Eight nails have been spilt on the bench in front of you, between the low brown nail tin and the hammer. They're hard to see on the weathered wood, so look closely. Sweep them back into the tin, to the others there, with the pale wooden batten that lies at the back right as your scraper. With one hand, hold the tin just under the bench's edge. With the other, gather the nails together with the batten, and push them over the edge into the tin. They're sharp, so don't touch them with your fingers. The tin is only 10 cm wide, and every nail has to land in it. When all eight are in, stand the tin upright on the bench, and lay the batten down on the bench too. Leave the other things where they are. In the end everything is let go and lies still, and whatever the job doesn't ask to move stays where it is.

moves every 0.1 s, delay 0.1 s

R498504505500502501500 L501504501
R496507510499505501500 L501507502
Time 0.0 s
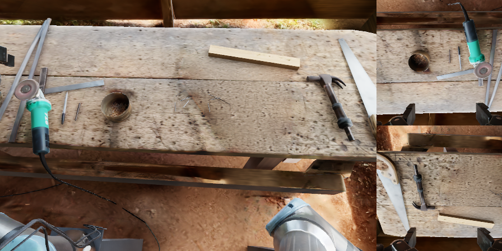C564 R607588320502587549400500504088 L398588331501588547400498506087

R492516522498510503482 L503516504501500500460
R489523532497515504482 L505524507501500500460
R483535548495523506482 L507536510501500500460
R478544560494529507490 L509545512
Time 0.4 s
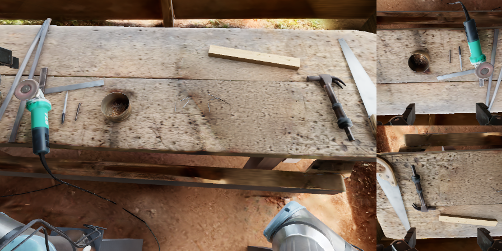C564 R605591324503588547401498511083 L398592332501588547400498506079

R473553573493535509491 L511555515502500499465
R469559582492539510500 L512562516502500499480
R466563588492542511500 L513566518502500499489
R464565591492543511500 L513569518502500500489
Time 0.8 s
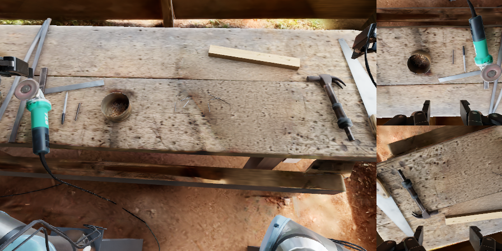C564 R600603341508591540408492538069 L401604336502587549400499506042

R463566593492544511500 L513570518
R463567593492544511500 L513570518502500500500
R463568593491544511500 L513570518
R463568593491545511500 L513570518502500499500
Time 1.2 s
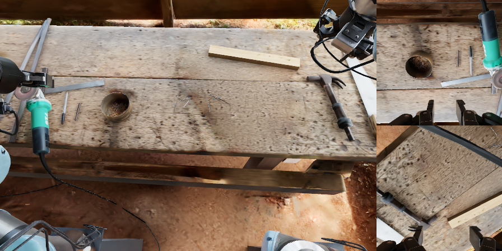C564 R592619363512595529428488569070 L404620340502587550400499506036

R464569593491545511500 L513571518
R464569592491545511500 L513571518502500499500
R464569592491545511500 L513571518
R464569592491544511500 L513570517502500500500
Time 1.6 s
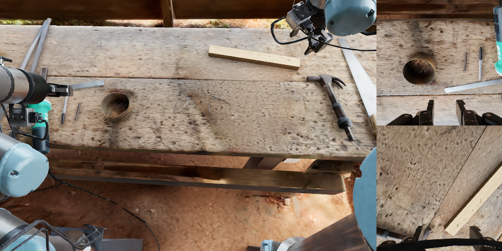C564 R583634385511598518460488591070 L407637345502586551400500506036

R464567589491543511500 L513568517502500500500
R465565586491541511500 L513566516502500500500
R469558576492537509500 L511558514502501499500
R473551567493532508500 L510551512
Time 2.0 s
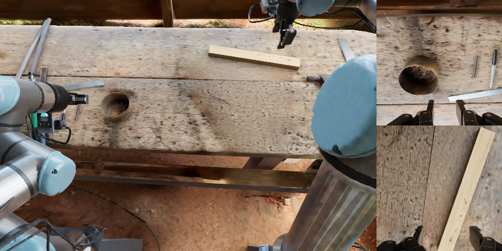C564 R575650407507600507496493600070 L410653349503585553400500506036

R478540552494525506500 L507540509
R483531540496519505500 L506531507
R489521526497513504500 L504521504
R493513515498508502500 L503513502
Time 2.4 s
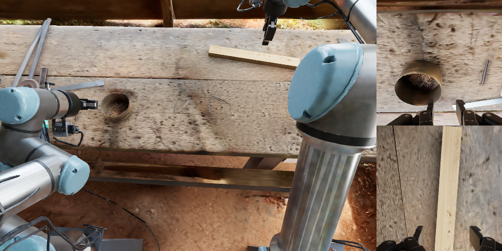C564 R570660421502600501519498598070 L412663352504584554400500506036

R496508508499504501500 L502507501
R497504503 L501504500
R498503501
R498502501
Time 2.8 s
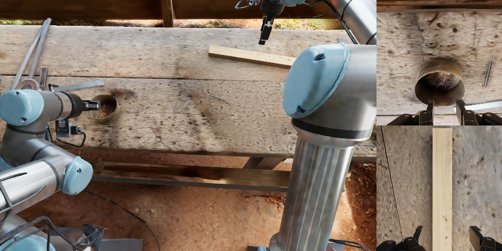C564 R569662424501600500524500597070 L413666352504584554400500506036

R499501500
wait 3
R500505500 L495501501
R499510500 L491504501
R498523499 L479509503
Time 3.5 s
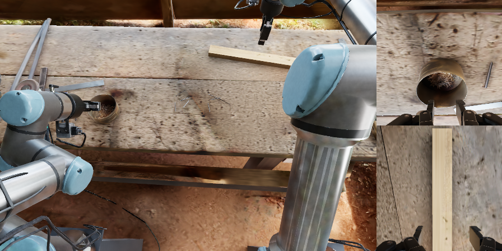C564 R569663424501600500524500597070 L413666352504584554400500507036

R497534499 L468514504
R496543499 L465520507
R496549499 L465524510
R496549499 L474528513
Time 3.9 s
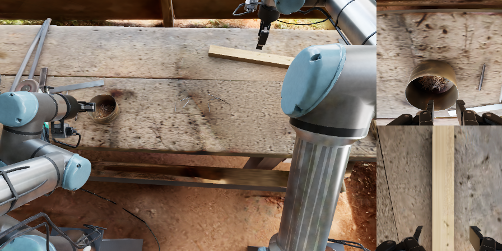C564 R568670424501600500524500597070 L407669353504584554400500507036

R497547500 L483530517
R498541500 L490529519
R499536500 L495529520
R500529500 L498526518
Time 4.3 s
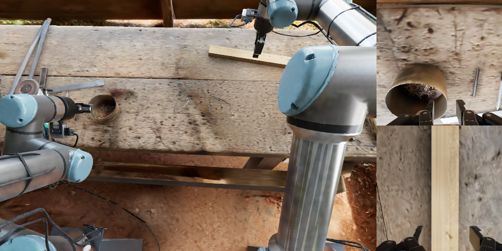C564 R567681424501600500524500597070 L402676357504584553400500507036

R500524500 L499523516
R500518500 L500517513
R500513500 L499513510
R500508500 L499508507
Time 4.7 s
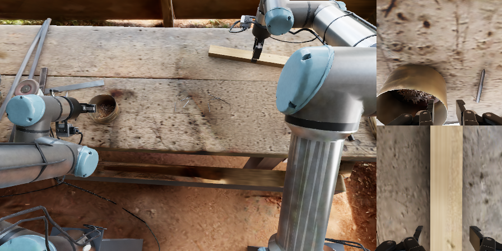C564 R567687424501600500524500597070 L402682360504584553400500507036

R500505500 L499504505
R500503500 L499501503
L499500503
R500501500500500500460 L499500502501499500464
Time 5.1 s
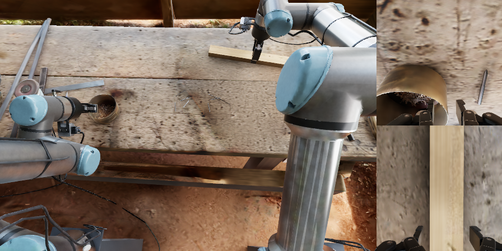C564 R567689424501600500524500597070 L402684361504584553400500507036

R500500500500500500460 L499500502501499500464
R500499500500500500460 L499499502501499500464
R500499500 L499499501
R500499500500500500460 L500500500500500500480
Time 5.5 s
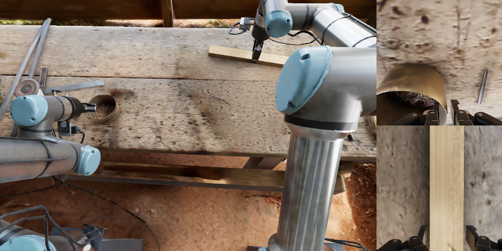C564 R567689424501600500524500597054 L401684362504584554400500506013

R500499499500500500460 L500500500500500500493
R500499499500500500460 L501500500500500500493
R500499499500500500460 L501500500500500500493
R500496499 L501496500
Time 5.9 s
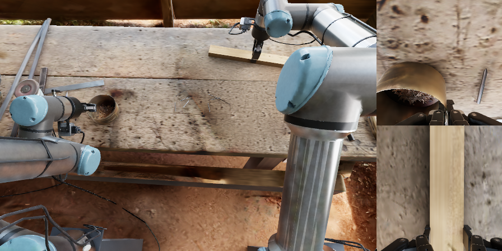C564 R567689424501600500524500597047 L401684362503584554400500506006

R500493499 L501491500
R494488497500503500490 L506484496
R487483496500506500490 L511476493
R472482491500512500490 L526474483
R458482487500518500490 L539475473
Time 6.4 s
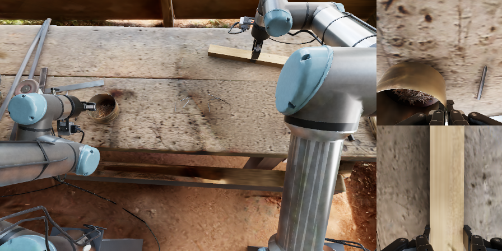C564 R566687423501600500526500597047 L403681361503584554400500506006

R442486481501525500490 L558481461
R430490476501530500490 L572487451
R422493473501534500490 L582493444
R418495472501536500490 L588496439
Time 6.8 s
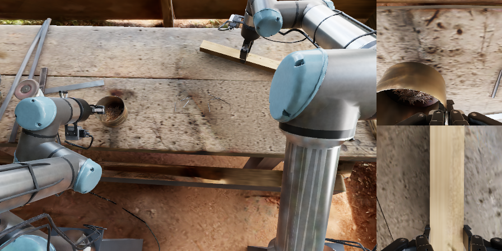C564 R553684419501600499543500590047 L415676353503584554400500506006

R416496472501537500490 L591498437
R415497471500537500490 L592499436
R414497471500537500490 L593500436
R414497471500537500490 L593500436
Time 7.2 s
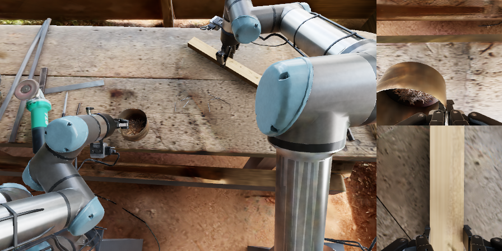C564 R533684412501600499568500573047 L438675338503584554400500506006

R414497470501537500490 L593501435
R414498470501537500490 L593502435
R413498470501537500490 L593503434
R413498471501537500490 L594504434
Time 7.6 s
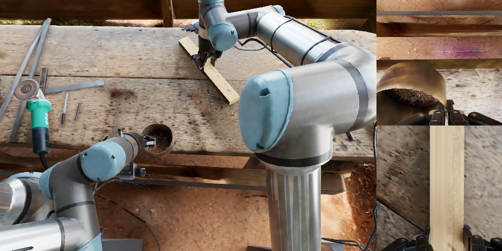C564 R513684405501600499587500549047 L460676323503584554400500506006

R414499471500537500490 L590509437
R414500471500537500490 L586515440
R422502473500534500490 L576529450
R429505475500531500490 L567542459
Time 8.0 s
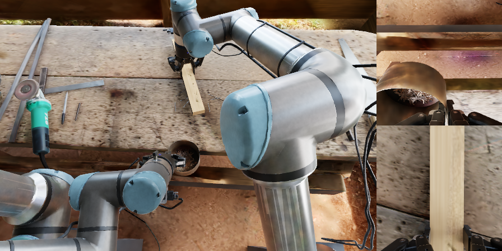C564 R492684398501600499598500519047 L482678308503584554400500506006

R445508481500524500490 L554559471
R458510486500518500490 L545573481
R473510491500511500490 L536577489
R484510495500507500490 L529576494
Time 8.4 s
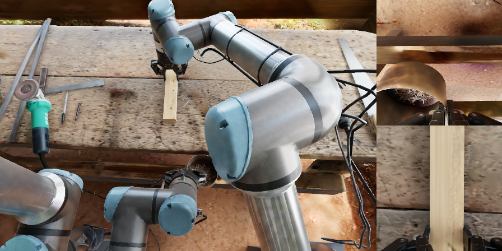C564 R478685393500600499600500498047 L496690300503584554400500506006

R492507498500504500490 L521564497
R496504500 L516551498
R498502501 L510534499
L506520500
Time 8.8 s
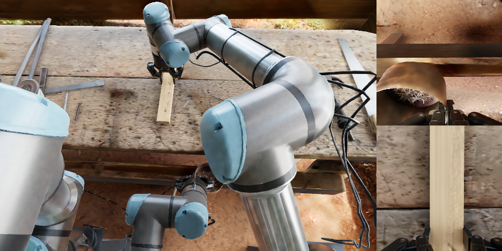C564 R475687392501600499600499493047 L502706299503584554400500506006

L503511500
L502505500
L501502500
hold
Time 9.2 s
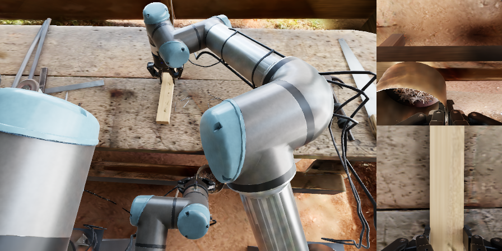C564 R475688392500600499600499493047 L503710299503584554400500506006

hold
hold
hold
R500500499500499500514 L500500502
R500501499 L500500504
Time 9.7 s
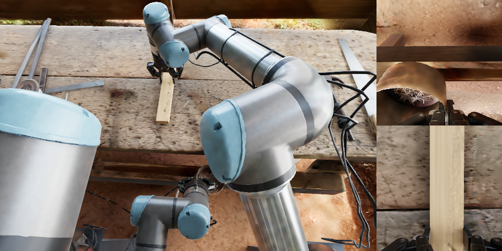C564 R475687392500600499600500493047 L503710299503584554400500506006

R501502499 L500500509
R502504499 L500500514
R511504499 L501500519
R519504498500500500488 L501500522
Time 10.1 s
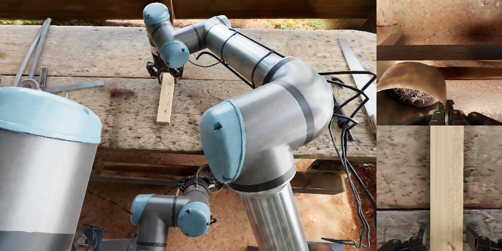C564 R475688392500600499600500494061 L503710300504584554400500506006

R535503498500501500488 L501500524
R548500498500501500488 L501500524
R559500497 L500500524
R566499497500501500494 L500500523
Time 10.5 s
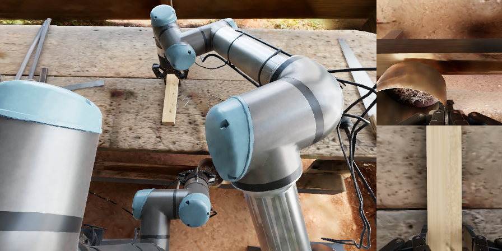C564 R481689392500600499600500494052 L504710306504584554400500506006

R570499497 L500500519
R572499497 L500500516
R573499496 L500500511
R574499496 L500500507
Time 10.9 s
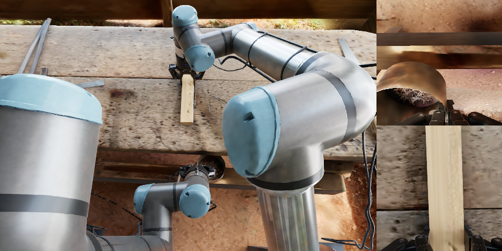C564 R497690391500600499600500493049 L504710311504584555400500506006

R574499496 L500500504
R574499496
R574499496
R574499496
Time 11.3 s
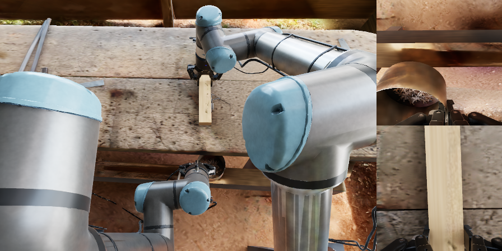C564 R515690390500600499600500493049 L504710312504584554400500506006

R570498496
R567498496
R554498497
R543498497
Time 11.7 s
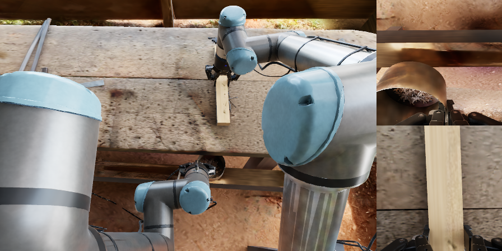C564 R531690389500600499600500493049 L504710312503584554400500506006

R529499498501500500460
R518498499501500500460
R508496500501500500460
R501494501
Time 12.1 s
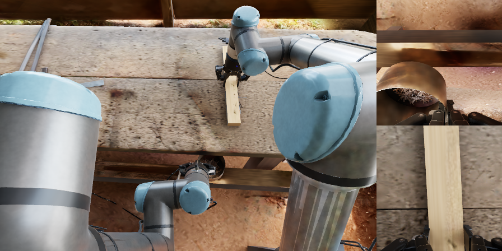C564 R539690388500600499600500493048 L504710312504584554400500506006

R497492502500509500460
R495491504500517500460
R497491506500531500460
R500493508500543500490
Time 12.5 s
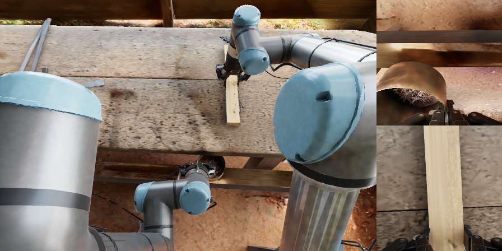C564 R539689389500600499599500487048 L504710312504584554400500506006

R503495509500552500490
R506497510500559500490
R508499510500562500490
R510500511500564500490
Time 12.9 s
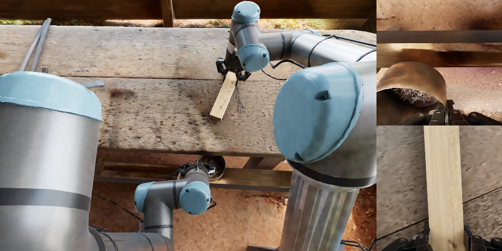C564 R539687391500600500587500450048 L504710312503584554400500506006

R510500511500565500490
R510500511500565500490
R510500511499565500490
R511500511499565500490
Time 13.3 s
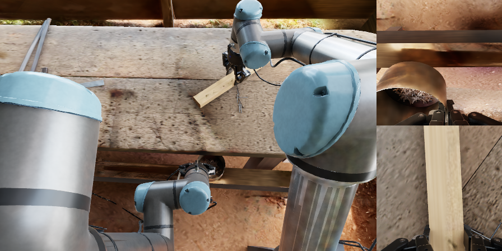C564 R541687393500600500549500413048 L504710312503584554400500506006

R511500511499565500490
R511500511500566500490
R510500511500566500490
R510500511500566500490
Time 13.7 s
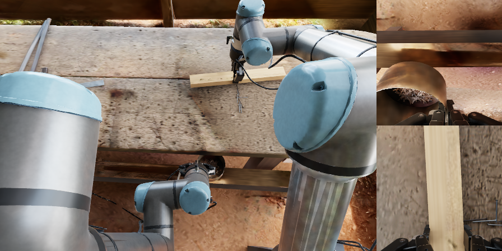C564 R543687395499600500496500400048 L504710312503584554400500506006

R510501511500561500490
R509502510500556500490
R508503508500543500490
R506504505499531500490
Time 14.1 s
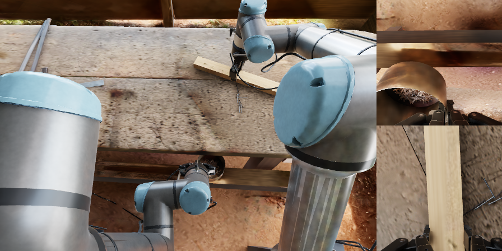C564 R545687398499600500448500415048 L504710312503584554400500506006

R504504503499519500490
R503503502499511500490
R502502501500506500490
R502501500
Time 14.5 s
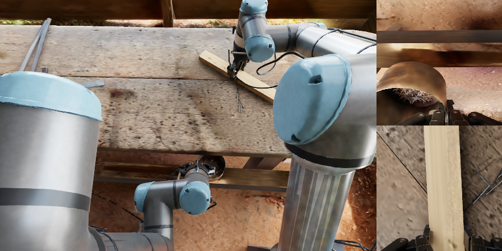C564 R546688399499600500432500427048 L504710312503584554400500506006

hold
hold
hold
hold
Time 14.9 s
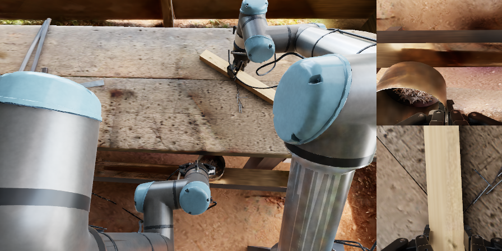C564 R546688399499600500430500428048 L504710312503584554400500506006

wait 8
R500500503 L502500499
R501500505 L505500499
R502500507500501500514 L507501499
R502502508 L508501498
R501504505 L507501498
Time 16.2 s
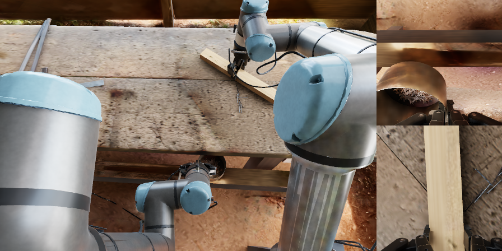C564 R547687400499600501430500428048 L505710312504584554400501506006

R499504502 L504502498
R493504493 L502502499
R486504484499501500488 L501502499
R476504473499501500487
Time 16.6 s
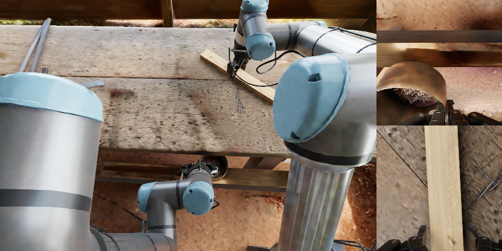C564 R546688400499600501430500429062 L506710312504584554400501506006

R468502464499501500487
R462502457
R458502453500500500494
R457502451
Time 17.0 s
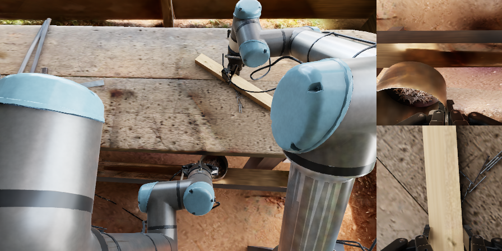C564 R540688393499600500429500429049 L507710312504584554400501506006

R456501450
R456501449
R455501448
R455501448
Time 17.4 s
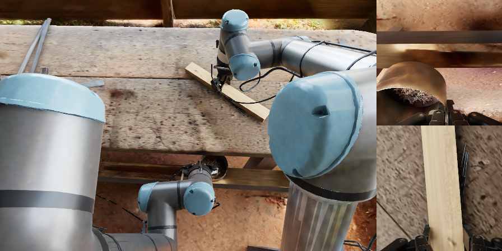C564 R529688381499600500429500429049 L507710311503584554400500506006

R455501448
R455501448
R455501448
R455502448
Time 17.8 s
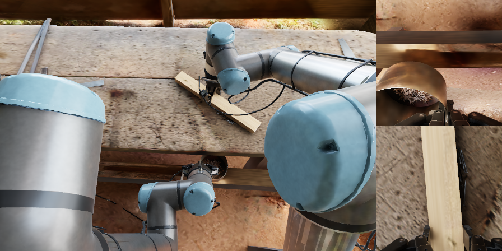C564 R519688369499600500429500429049 L507710311503584554400500506006

R455502448
R457502450
R458501451
R465501459
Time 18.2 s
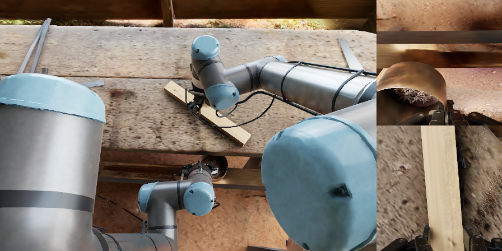C564 R508688357499600500429500429049 L507710311503584554400500506006

R471501466
R480501477
R488501485
R493501492
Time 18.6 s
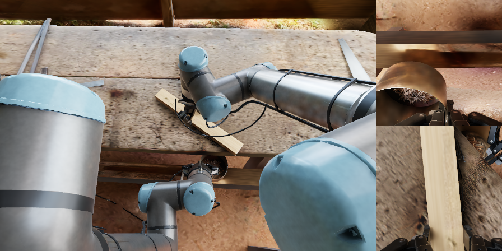C564 R501688349499600500429500429049 L507710311503584554400500506006

R496501495
R498501497
R499501498
hold
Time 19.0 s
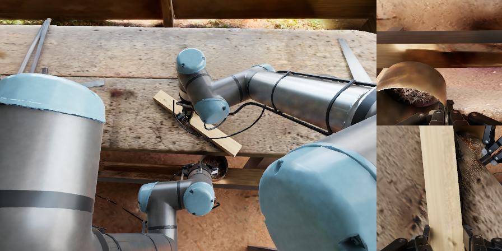C564 R500688347499600500429500429049 L507710311503584554400500506006

hold
hold
hold
hold
